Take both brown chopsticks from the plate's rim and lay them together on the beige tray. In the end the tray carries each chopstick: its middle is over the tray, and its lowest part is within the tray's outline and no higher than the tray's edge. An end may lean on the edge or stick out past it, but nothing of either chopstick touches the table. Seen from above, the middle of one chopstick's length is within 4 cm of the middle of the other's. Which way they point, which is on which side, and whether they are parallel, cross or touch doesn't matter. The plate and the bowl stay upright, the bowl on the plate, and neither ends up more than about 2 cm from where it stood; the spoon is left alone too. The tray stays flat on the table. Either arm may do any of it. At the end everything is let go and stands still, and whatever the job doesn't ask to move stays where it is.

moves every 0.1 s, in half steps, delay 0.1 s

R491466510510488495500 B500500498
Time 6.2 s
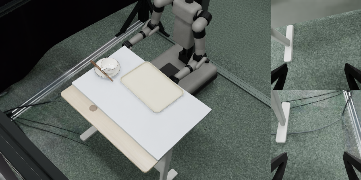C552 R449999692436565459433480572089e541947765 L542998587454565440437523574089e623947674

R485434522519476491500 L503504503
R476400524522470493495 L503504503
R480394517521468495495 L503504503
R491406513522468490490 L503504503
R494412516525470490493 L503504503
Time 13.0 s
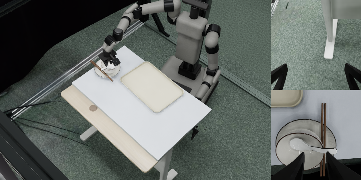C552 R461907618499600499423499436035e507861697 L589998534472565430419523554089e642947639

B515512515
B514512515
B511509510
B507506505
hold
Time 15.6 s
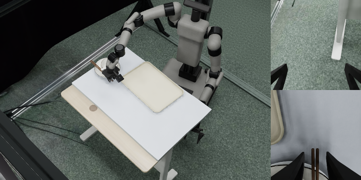C552 R464930606500600500425500434035e508866684 L597998527475565429417523550089e645947635

R498498497e505490497
R498496497
R498492492
R498496497
hold
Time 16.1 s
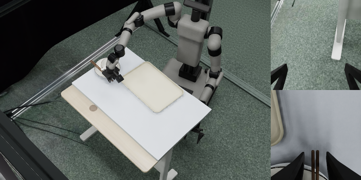C552 R465931606500600500425500434035e509866683 L597998527475565429417523550089e645947635

hold
hold
hold
hold
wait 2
R500500500500500500466
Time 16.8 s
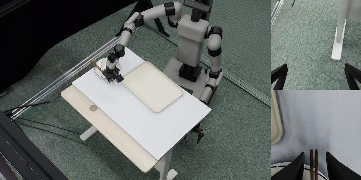C552 R464931605500600500425500434035e509865683 L597998527475565429417523550089e645947635

R502500499500500500466
R500500500500500500481
R500500500498500501495
R500500500500500500495
R501500502500500500495
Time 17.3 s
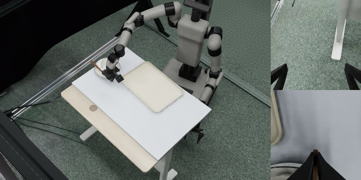C552 R464931605499600499425499434006e509865683 L597998527475565429417523550089e645947635

R500496500
R496490497
R493480492
R488470491
R492478493
R498490497
hold
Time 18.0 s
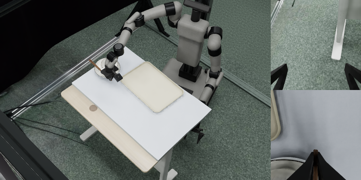C552 R463927604499600499425498434006e510864682 L597998527475565429417523550089e645947635

hold
hold
R520498479500492500495
R541496459502482499495
R538498462502484499495
R543496466500484500495
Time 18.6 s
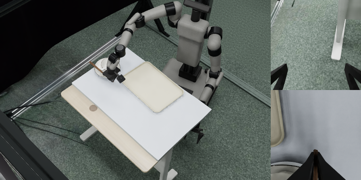C552 R467927600500600500430500429006e510865680 L596998527475565429417523551089e645947634

R549494468498482501495
R561494461498478501495
R569494463500478500495e514482488
R575496469500480500495e515480489
R574492468497482499495
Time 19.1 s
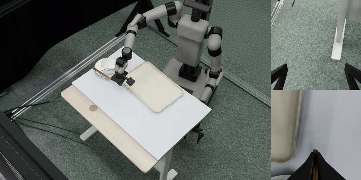C552 R481927593500600501442501419006e512864677 L596998527475565429417523551089e645947634

R572490473496484500495
R573496482498486501495
R573500487498488501495
R569496488497492499495
R574494488497492499495
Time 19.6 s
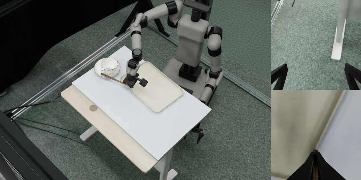C552 R499927588500600500453500412006e514861676 L596998527475565429417523551089e645947634

R575496490498492501495e514480492
R577498493498492501495e516480491
R577494493498494501495
R575492494497494499495
R575498499
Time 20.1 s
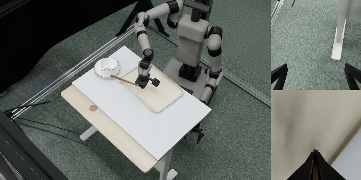C552 R517926586500600500459500409006e517858674 L596998527475565429417523551089e645947634

R575502503500496500495
R575502503
R577506502496498493495
R578514504493498488495
R567518506495500487495
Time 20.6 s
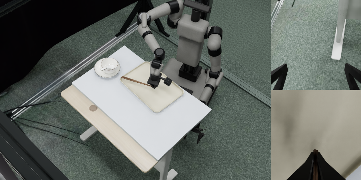C552 R536927587502600498462499407006e519857672 L596998527475565429417523551089e645947634

R555528508497502490495
R547532506497502495495
R535530505
R520526503
R506516503500500500520
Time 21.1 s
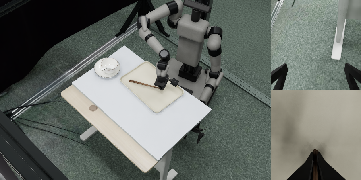C552 R547933587508600495462499407006e518862670 L596998527475565429417523551089e645947634

R503510505502500499520
R502504503500500500516
hold
hold
hold
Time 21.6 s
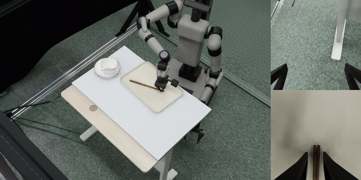C552 R548934588508600496462499407024e518863669 L596998527475565429417523551089e645947634

hold
R500476500500502500508
R500450500502502499508
R502420499500500500518
R498402497498500501514
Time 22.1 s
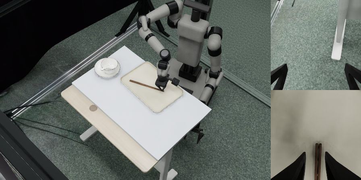C552 R549930588509600496462500407034e519860670 L596998527475565429417523551089e645947634

R497412499500500500517
R498426501500500500511
R498458501499500498507
R495484498
R496498500
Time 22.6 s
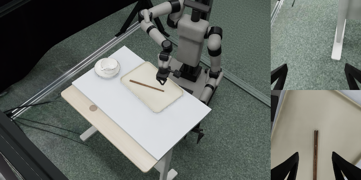C552 R549913588508600495463498407053e521852673 L596998527475565429417523551089e645947634

hold
hold
hold
hold
hold
hold
